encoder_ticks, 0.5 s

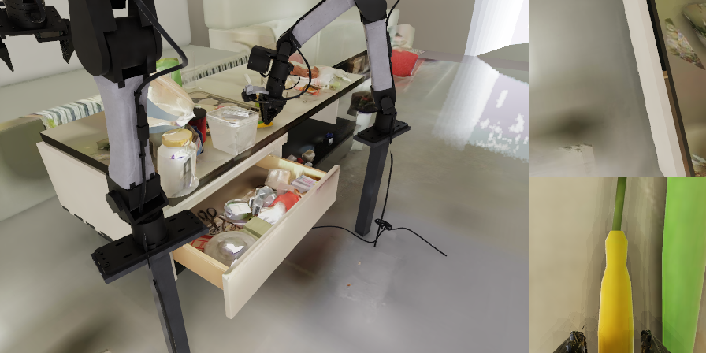R joints 43 107 69 -38 -6 -24, 274 -128 26, 11 24 -96, 92 -40 1, 24. L joints 13 78 100 -84 5 10, 278 451 304, 48 2 -88, 3 -100 -1, 94. Camera -516 546 458, 65 -55 -53, -65 -76 0
2532,3268,2833,1620,1979,1776,24,2196,2930,3182,1095,2109,2159,94

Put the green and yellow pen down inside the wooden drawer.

2535,3281,2831,1626,1984,1778,25,2196,2930,3182,1095,2109,2159,94
